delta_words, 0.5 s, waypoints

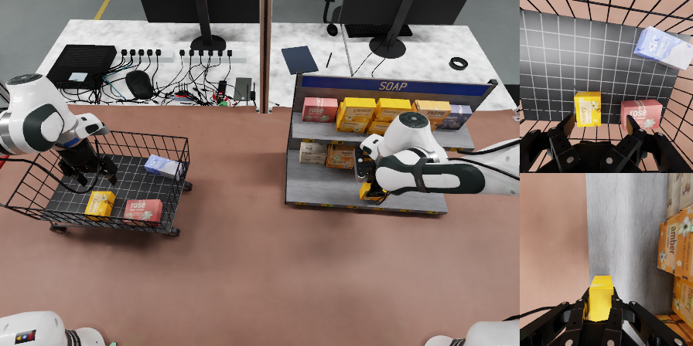R 384 901 505, -1 100 0, 7 0 100, 34. L -482 777 455, 8 98 -17, 100 -8 -2, 89. Camera 1011, 0 84 54, 100 0 0

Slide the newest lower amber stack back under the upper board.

R right 9 down 6 away 1 cw 1 tipright 1 close 34 L left 28 down 18 away 6 tipleft 5
